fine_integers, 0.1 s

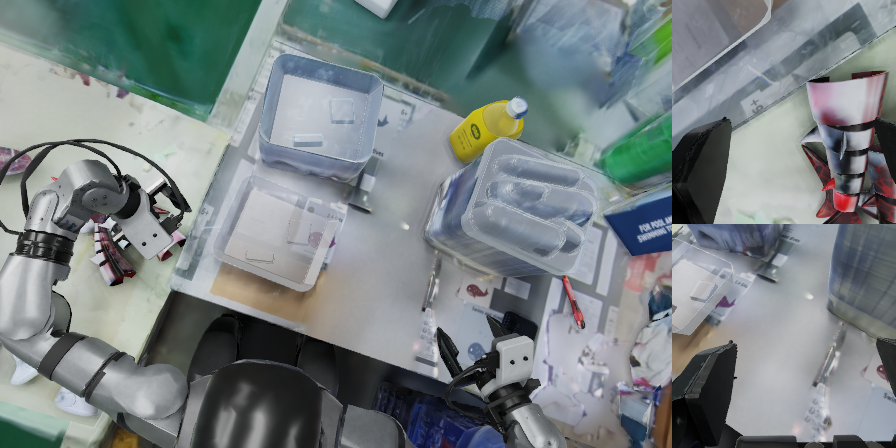R 167 -280 212, 74 33 -59, 37 -93 -5, 80. L 256 218 85, -6 -40 -91, -73 64 -23, 80. Camera 151 30 843, 21 -13 -97, 16 -97 16
16657,-27979,21167,-25818,-4578,-12983,7980,25631,21781,8511,11361,-26456,5189,7980

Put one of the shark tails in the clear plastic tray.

16653,-27975,21163,-25819,-4579,-12978,7980,24241,24807,7946,10372,-27437,3016,7980
